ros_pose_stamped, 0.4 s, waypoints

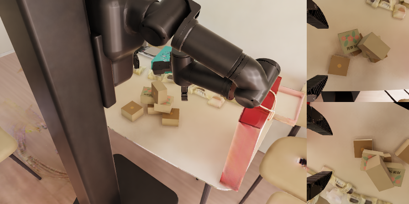R 257 -176 233, 34 8 -94, 80 49 33, 86. L 233 133 212, 4 -34 -94, -99 -14 0, 105. Camera -519 -587 905, 61 47 -65, 61 -79 0
right_pose: {position: {x: 0.2566, y: -0.1764, z: 0.2332}, orientation: {x: 0.488, y: 0.855, z: 0.121, w: 0.128}}
right_gripper: {position: 0.0864}
left_pose: {position: {x: 0.2330, y: 0.1329, z: 0.2124}, orientation: {x: 0.743, y: -0.647, z: 0.129, w: 0.114}}
left_gripper: {position: 0.1052}

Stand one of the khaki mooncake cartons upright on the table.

right_pose: {position: {x: 0.2689, y: -0.1646, z: 0.2467}, orientation: {x: 0.328, y: 0.917, z: 0.101, w: 0.204}}
right_gripper: {position: 0.0775}
left_pose: {position: {x: 0.2332, y: 0.1330, z: 0.2125}, orientation: {x: 0.743, y: -0.647, z: 0.129, w: 0.113}}
